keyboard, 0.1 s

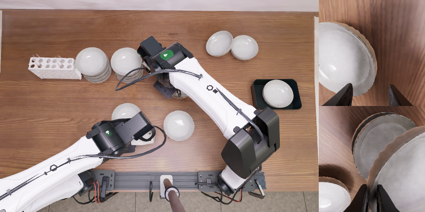R 57 637 263, 20 96 21, 64 -29 71, 10. L -111 696 103, -3 96 28, 10 29 -95, 37. Camera 785, 1 96 28, 100 -1 0

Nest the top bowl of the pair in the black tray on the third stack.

R> a1 f7 x10 L> f8 w1
